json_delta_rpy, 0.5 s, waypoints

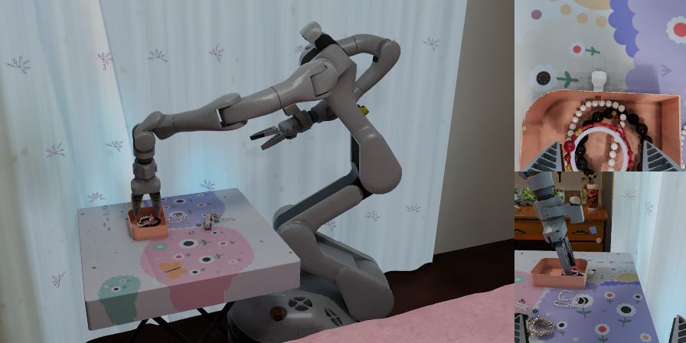R 210 -143 244, 89 29 -34, 32 -95 2, 119. L 632 103 45, 8 -25 -97, -95 -31 0, 65. Base. Camera 279 1844 844, -3 -94 -34, -100 3 0

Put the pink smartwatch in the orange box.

{"right": {"position": {"x": 0.0, "y": 0.0, "z": -0.2}, "rotation": {"roll": 0.0, "pitch": 0.1, "yaw": -0.1}}, "left": {"position": {"x": -1.2, "y": -0.7, "z": 4.0}, "rotation": {"roll": 0.0, "pitch": 0.2, "yaw": -0.1}, "grip": 0.56}, "base": {"forward": -0.1, "left": 0.1, "turn_left": 0.0}}
